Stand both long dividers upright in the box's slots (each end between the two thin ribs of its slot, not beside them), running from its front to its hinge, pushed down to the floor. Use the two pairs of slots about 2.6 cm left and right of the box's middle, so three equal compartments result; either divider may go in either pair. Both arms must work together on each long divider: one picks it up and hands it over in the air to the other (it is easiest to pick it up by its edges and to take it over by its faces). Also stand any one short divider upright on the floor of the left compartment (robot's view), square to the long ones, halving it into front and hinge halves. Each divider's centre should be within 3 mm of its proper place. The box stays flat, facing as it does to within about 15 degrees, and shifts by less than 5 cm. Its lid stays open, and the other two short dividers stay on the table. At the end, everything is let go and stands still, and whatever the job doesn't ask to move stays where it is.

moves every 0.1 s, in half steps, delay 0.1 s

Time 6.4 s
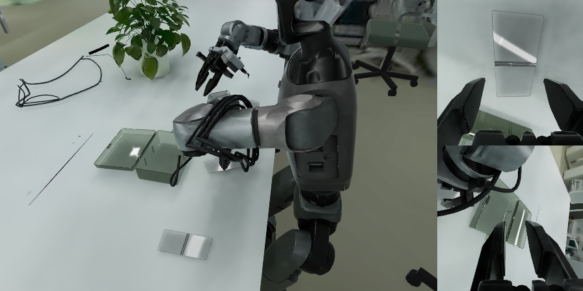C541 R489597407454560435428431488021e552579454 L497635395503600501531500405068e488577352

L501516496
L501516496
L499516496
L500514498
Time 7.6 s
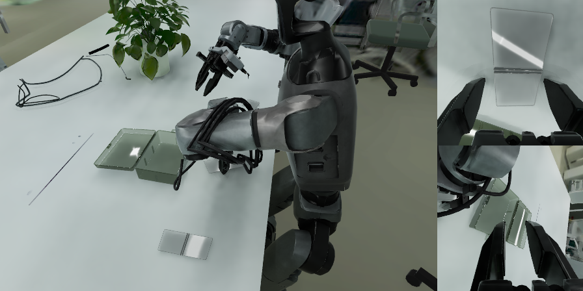C541 R489597407454560435428431488021e552579454 L497639395503600502531501405068e489580352

L500500500500500500500
hold
L502500500
hold
L500500500500500500473
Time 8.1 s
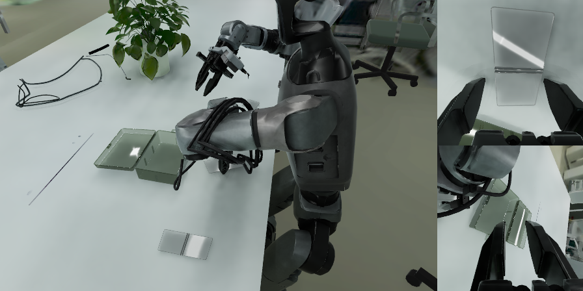C541 R489597407454560435428431488021e552579454 L497639396502600502531501405068e489580352

L502500500500500500473
L502500498500500500485
L502500498500500500491
L500500500500500500491
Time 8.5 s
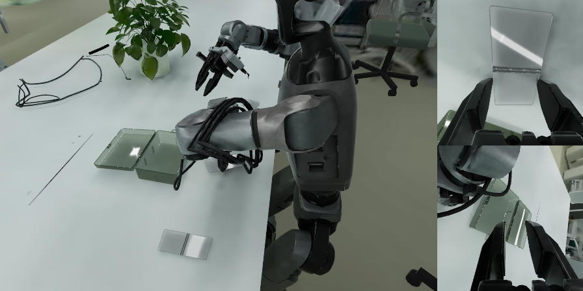C541 R489597407454560435428431488021e552579454 L497639396503600502530501405050e489580352

L500502500500500500491
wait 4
L500482500
L500462500
L500436500
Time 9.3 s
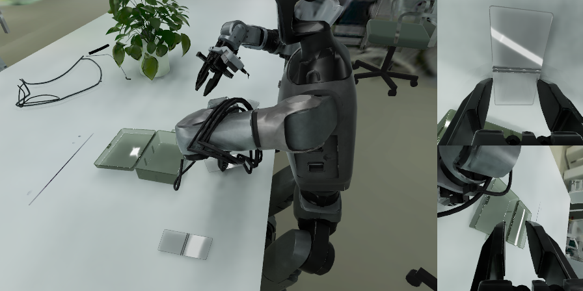C541 R489597407454560435428431488021e552579454 L497638396502600502530502405050e489579352

L502422500
L504418499
L497428495509506496490
L486436491520512496490
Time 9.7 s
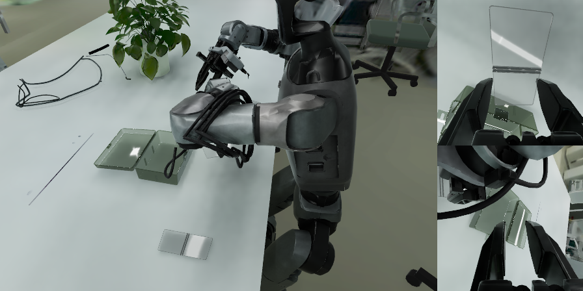C541 R489597407454560435428431488021e552579454 L496625396501600504530503405050e487572350

R502494479508486507500 L477450489532520497490
R504488460517474511500 L476458495538528498490
R506486452521466514500 L474464495540530497490
R510492453523464513500 L475464497540530497490
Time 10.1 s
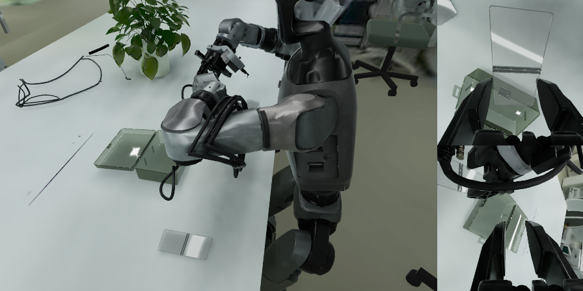C541 R488594404457561434434429477021e548579454 L490617393504598521523519405050e487569336

R509496459523464513500 L472464496543530499490
R508496463523464513500 L471464496543528499490
R506498470523464513500 L471462496543528499490
R505500474523466513500 L471460496543528499490
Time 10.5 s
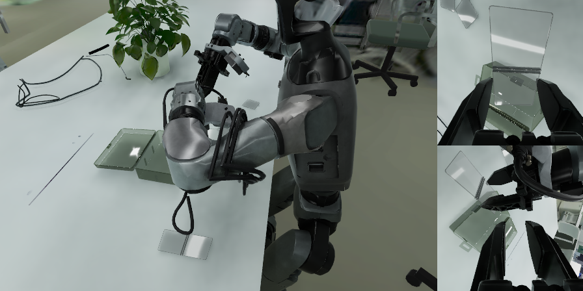C541 R489592397465567434450427453021e540577453 L484611391509590543509542410050e490569323

R504504483523466513500 L468460493543528499490
R504504489521468512500 L472464492538524498490
R503504493516478507500e484474500 L478472493528518498490
R498510492509486504500e490478500 L484478493522512499490
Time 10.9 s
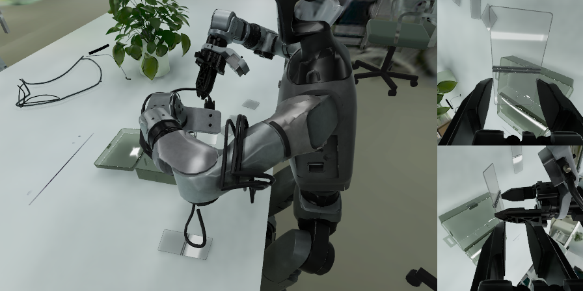C541 R490592394472573437468431435021e533576451 L479605389517578560497562421050e492570319

R497518488504492501500 L487480497518510500490
R497518484500494502500 L489484498516508498490
R495514487502496502500 L489484498514506499490
R494510489 L491486498512504499490
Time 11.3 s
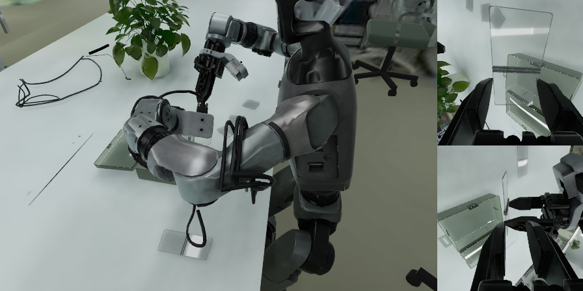C541 R489595392474574438473433431021e531574451 L476603388521572567492569428050e492571319

R494508491502496502500 L494486499510504500490
R494508493e496494499 L494488499510504498490
R496508491e496492499 L494488499510504498490
R496508493500498502500 L494488499510504498490
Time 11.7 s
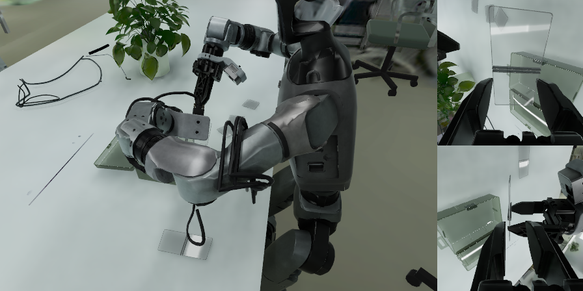C541 R489597391475575439475434429021e530574450 L475602388523568569491572432050e492571320

R497504497 L498490500506502499490
L500492500
L500494502
L500494502
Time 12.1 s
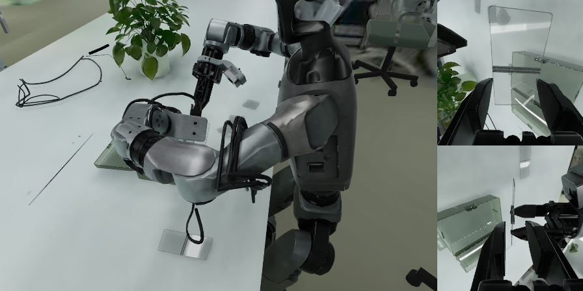C541 R489597390475575439476434429021e530574450 L474601388524567570490574433050e492571321

L500494502
L500494502
L500494502
L500494502
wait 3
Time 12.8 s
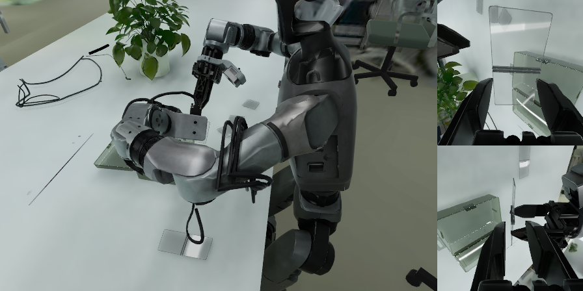C541 R488597390475575439476434429021e530574450 L475601388524566571491575434050e492571321

hold
R499504496
R496508493498502502500
R494510491
R496512493497502503500
R498514492
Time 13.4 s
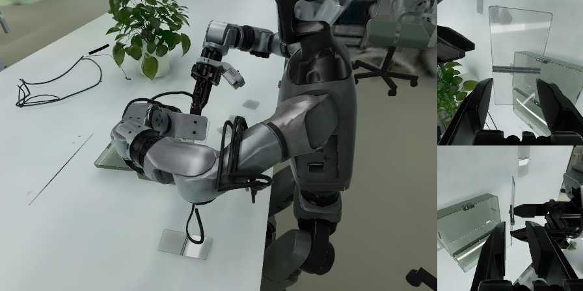C541 R487598389473574438476433430021e529575450 L475601388524566571491575434050e492571321

R499510494
R498508492
R498512492
R498512490
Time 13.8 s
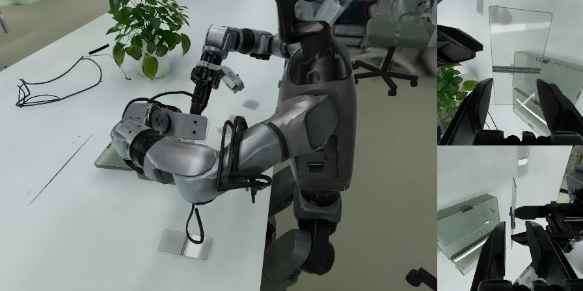C541 R487600388473573438476432430021e529576449 L474600388524566571491575434050e492571321

R496512491
R496514491
R496514491
R497510495
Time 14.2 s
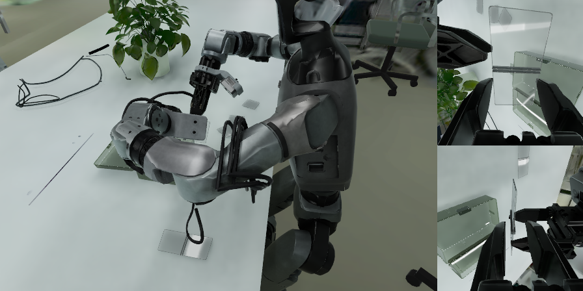C541 R486602386473573438477432430021e528578448 L474600388524566571491575434050e492571321

R497510495
R496510493
R498512490
R498512490
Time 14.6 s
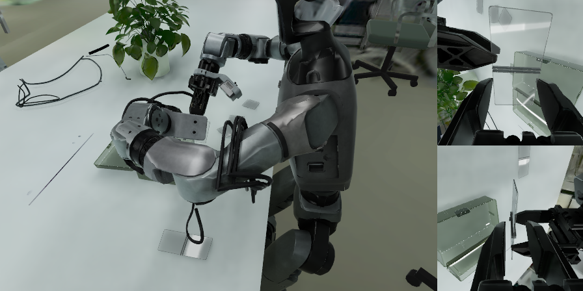C541 R486603385473573438476432430021e527579447 L474600388524566571491575434050e492571321

R499508494
R500506498
hold
hold
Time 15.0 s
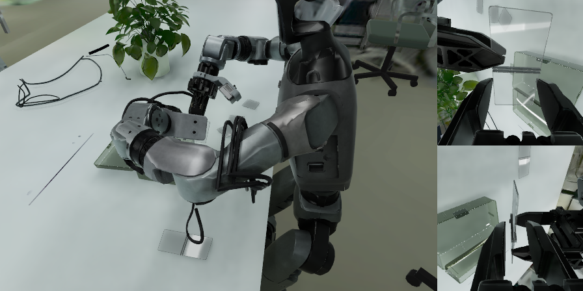C541 R485604384473573438476432430021e527579447 L474600388524566571491575434050e492571321

hold
hold
R502502498500500500480
R502502498500500500480
R502500500500500500493
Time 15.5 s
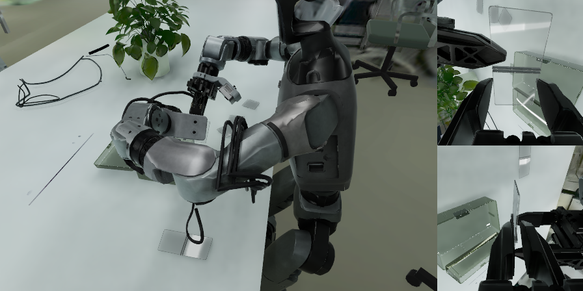C541 R485605384473574438476433430004e527579447 L474600388524566571491575434050e492571321

hold
hold
hold
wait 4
L500500498502500500518
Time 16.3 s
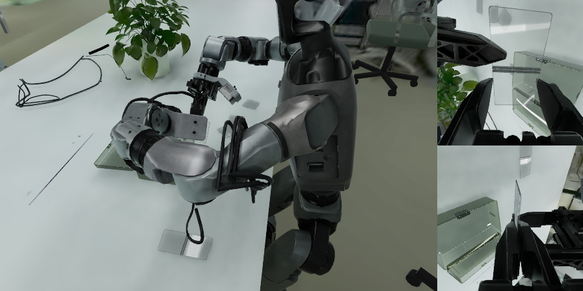C541 R485605385473574438476433430001e527580447 L475600388524566571490574434050e492571320

L499498496502500500518
L495490487500500500512
L492482475
R484512503516500497500 L490472453494500501500
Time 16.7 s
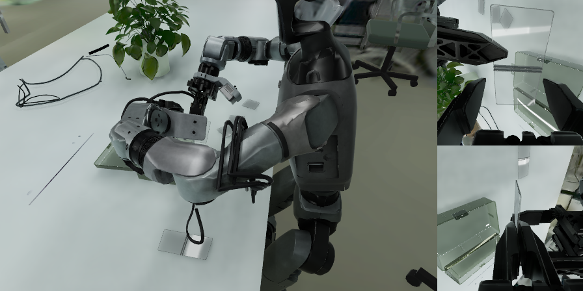C541 R485604384473573437477432431001e526579446 L474599387524565572490575435066e492571320

R473524506529500494500 L490470435490502500500
R467532509537500490500 L496500427480502500500
R467538516541500489500 L502534428471504500500
R474530514531500493500 L506542445471502500500
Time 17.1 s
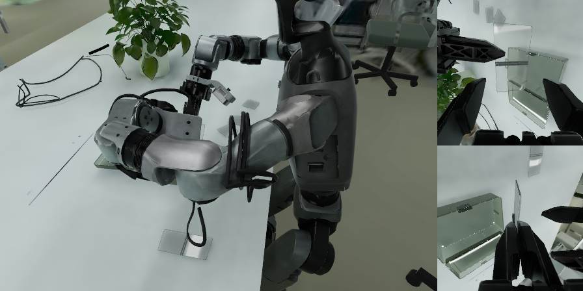C541 R482607385477582448476444421001e521577443 L472596377524571567489570430066e493567317

R474530514531500493500 L506548443469502501500
R472530514534500495500 L506554435466502501500
R474524510530500495500e470464476 L506550443467504501500
R474526514532502495500e472460474 L507552439466504501500
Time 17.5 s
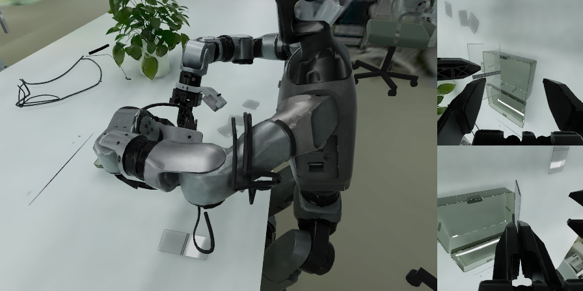C541 R478611386481591464475460412001e514574437 L473603368523581554488558419066e495566315

R474528514533502493500 L508556433464504502500
R479526509527502492500 L507550439468502503500e508516490
R476524513529500494500 L507550439468502503500e508518490
R472522514530500495500 L504544444470502505500
